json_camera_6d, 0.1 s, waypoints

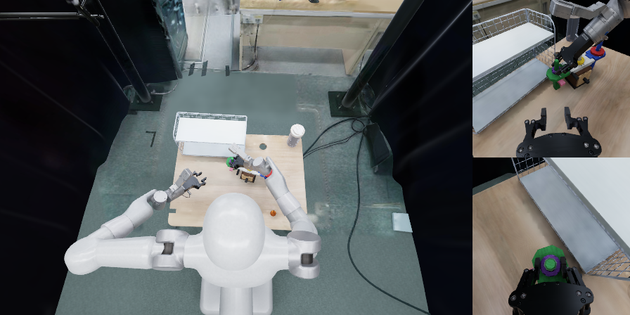R -18 20 1382, -58 -9 81, 56 -77 31, 35. L -181 101 1257, 65 -38 66, 68 67 -28, 31. Camera 1415, -1 -38 -92
{"right": {"position": [-0.018, 0.020, 1.382], "rotation": [-0.597, -0.631, -0.496, 0.560, -0.770, 0.306], "gripper": 0.035}, "left": {"position": [-0.181, 0.101, 1.257], "rotation": [0.338, -0.635, -0.695, 0.683, 0.673, -0.283], "gripper": 0.031}}

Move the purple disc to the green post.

{"right": {"position": [-0.018, 0.022, 1.387], "rotation": [-0.595, -0.631, -0.497, 0.558, -0.770, 0.309], "gripper": 0.000}, "left": {"position": [-0.181, 0.101, 1.258], "rotation": [0.337, -0.634, -0.696, 0.682, 0.674, -0.284], "gripper": 0.033}}
